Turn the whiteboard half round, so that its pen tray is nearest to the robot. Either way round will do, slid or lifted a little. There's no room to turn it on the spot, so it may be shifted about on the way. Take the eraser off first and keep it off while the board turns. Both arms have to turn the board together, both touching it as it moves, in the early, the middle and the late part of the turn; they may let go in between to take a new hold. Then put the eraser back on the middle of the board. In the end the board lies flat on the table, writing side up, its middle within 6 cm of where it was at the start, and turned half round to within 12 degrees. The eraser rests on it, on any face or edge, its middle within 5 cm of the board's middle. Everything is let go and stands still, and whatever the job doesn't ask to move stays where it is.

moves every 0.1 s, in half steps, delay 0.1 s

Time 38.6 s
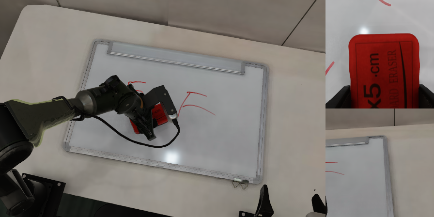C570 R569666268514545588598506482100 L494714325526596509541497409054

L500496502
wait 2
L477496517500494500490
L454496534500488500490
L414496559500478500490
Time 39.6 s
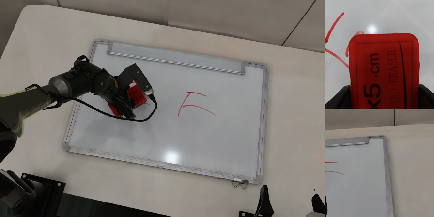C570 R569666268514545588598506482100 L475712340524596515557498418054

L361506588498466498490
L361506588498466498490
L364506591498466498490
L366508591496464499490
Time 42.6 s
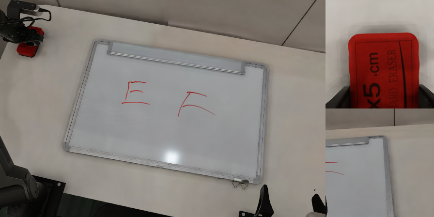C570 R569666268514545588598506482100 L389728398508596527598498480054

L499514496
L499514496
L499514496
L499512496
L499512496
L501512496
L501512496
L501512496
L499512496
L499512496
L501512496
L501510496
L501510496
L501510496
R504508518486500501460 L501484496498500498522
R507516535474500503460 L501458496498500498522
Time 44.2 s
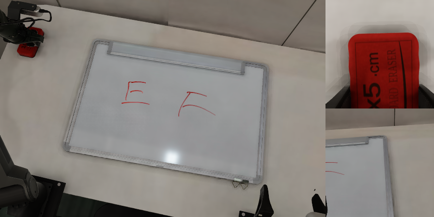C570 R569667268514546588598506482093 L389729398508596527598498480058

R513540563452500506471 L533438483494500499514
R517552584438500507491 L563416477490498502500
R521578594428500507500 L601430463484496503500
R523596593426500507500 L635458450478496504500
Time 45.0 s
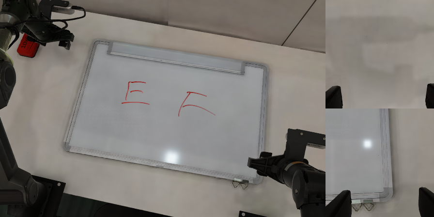C570 R572697289505595530598502479057 L420718387506599510598496482075

R512636518452498504500 L608526447481494506500
R510618508464498503500 L585540456483494506500
R507590503478498502500 L545554472489496504500
R507572503486500501500 L519560484493498504500
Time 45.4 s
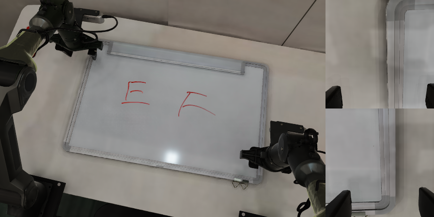C570 R573722290500600499598500481057 L440723379503600499599496485075

R506556501494500499500 L503552493
R505546497 L498542498
R505538493 L498532498
R504532491 L498528498
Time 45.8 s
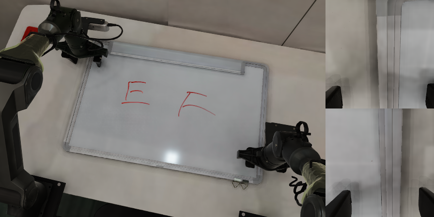C570 R573729291500600498598499481057 L440729378503600498599497485075

R504518491 L498522498
R504508491 L497514496
R504506491 L497514495
R504506491 L497516495
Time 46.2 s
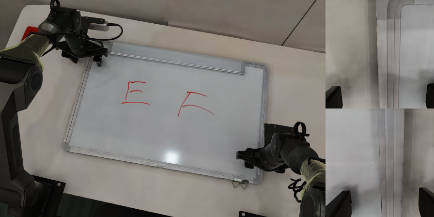C570 R573730291500600498598499481057 L440729378503600499599497485075

R504506491 L497516495
R504506489 L497516495
R504506491 L497516495
R504506491 L497516495
R504506489 L497516495
R504506491 L499514494
R504506491 L499514496
R504506489 L499514496
R504506489 L499514496
R504506491 L497514496
R504506491 L497514496
R504506489 L499514496
R504506489 L499514496
R504506491 L497514496
R504506489 L499514496
R504506491496500501460 L499514496496500503460
R504506491496500501460 L497514496496500503460
R502506489496500499469 L493514495496498503460
R500506490496500501489 L485514495496498503470
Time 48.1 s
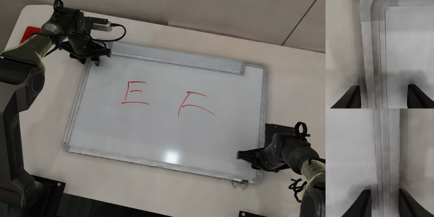C570 R573730291500600498598499480021 L442729378504600500599496484035

R500506492496500501494 L487514495496498503482
R500506492496498501493 L492512491495500503494
R500506490496498501493 L492510491495500503494
R498508490 L494512491495500503494
R498506492 L494512491495500503504
R498506492 L494510491
R507494496 L498496488
R515480501496496499490 L499482486495498503500
R537482511498490498490 L510486471495492503500
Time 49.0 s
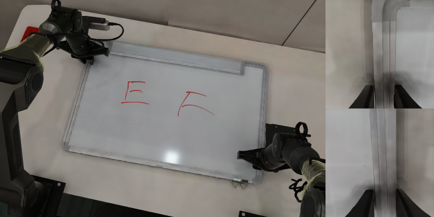C570 R574730291500600498598499480018 L441729379503600500599497486018

R556486513498486500504 L520488457496488503500
R580490520500482500500 L530488437496482503500
R595492525500478500490 L538490427498480500500
R604492530500476500490 L545490419498476500500
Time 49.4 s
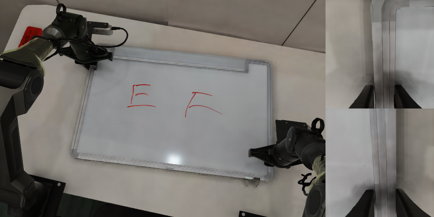C570 R583729294500600497599499487018 L445729372502600499600498492018

R606492531500474500504 L550490414498476500500
R500500500500500500500 L500500500500500500500
R500500500500500500490 L500500500500500500500
R494500499 L497498507
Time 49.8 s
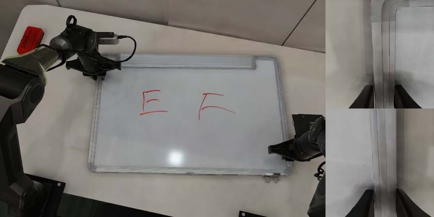C570 R594729297500600497600500494018 L450729365502600499600498499018

R508494509502498500504
R507494507
R507494507502498500490
R507494507
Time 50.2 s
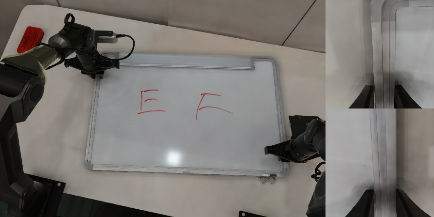C570 R592730296500600497600500493018 L449729365502600499600498498018

R512486508502496500504 L501494494498498500500
R516480509502494498500 L501488487496496501500
R535482513502490498490 L510488471496492501500
R552484516502486498490 L521490455496488501500
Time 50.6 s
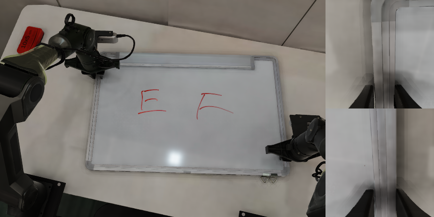C570 R594729297500600497600500495018 L450729365502600499600498499018

R572488520502482500504 L532490436498484500500
R583488526502478500500 L538490427498480500500
R586488531502478500490 L542490424498480500500
R584488532502478498490 L543490424498480500500
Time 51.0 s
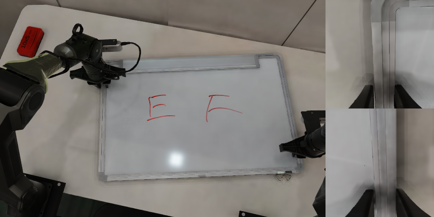C570 R604728300500600497600500503018 L455729355502600499600498507018

R581488534502476498504 L543490424498480500500
R579486535502476500500 L543490424498478500500
R575486538502476500490 L541488422500478500500
R571484538502476500490 L541488422500478500500
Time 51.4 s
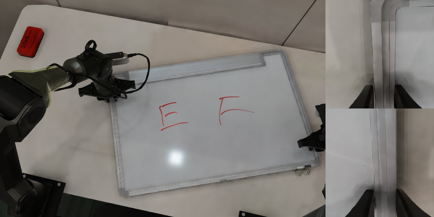C570 R617729305500600497599501514018 L463729343502600499598499519018

R563484540502476500504 L539488422500478500490
R559484541504476499500 L537488423500478500504
R552482544504476497490 L535488421500478500500
R547482548504476497490 L532486420500478500500
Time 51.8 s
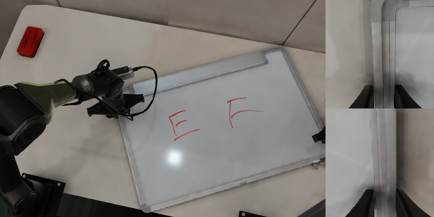C570 R627729311499600497596501526018 L469729330501600499595499531018

R535480550504474497504 L524486417500476500500
R525480552504474499500 L516486417500474500490
R508478558504474499490 L503486418502474500490
R492478561504472497504 L493486418502474500504
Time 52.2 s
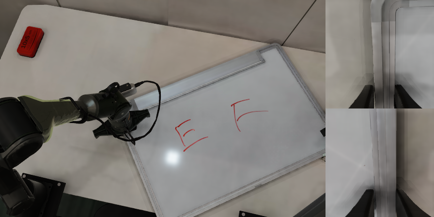C570 R632730319499600496591502541018 L473729314501600499589500545018

R475476566504472497500 L482486424502474500500
R464476571504474497500 L476486433500474500500
R466482564504478497490 L477488450502478498500
R471488555504482497490 L481492459502482498500
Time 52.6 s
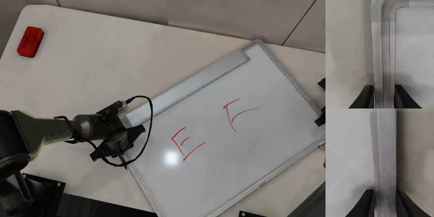C570 R627730328500600496585502552018 L470729302500600499583500556018

R488502531504490499504 L492496481502490498500
R502512512 L500500498502496498490
R509510504502498498490 L503500505502500498504
R507510503 L501498504
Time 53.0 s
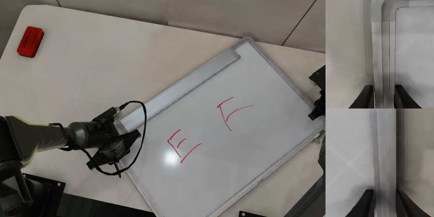C570 R624730332500600497583502556018 L469729299500600500580500560018

R507510503502498500504 L501498504
R507510503 L501498504
R507508503502498500490 L501498504
R507510503502498500504 L501498504
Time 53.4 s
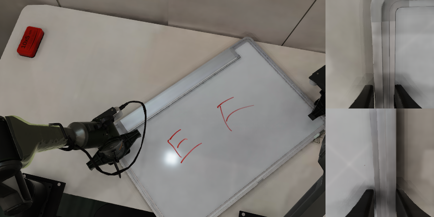C570 R624730332500600497583502556018 L469729299500600500580500560018

R507510503
R507508503502498500490
R507510503
R507510503502498500504
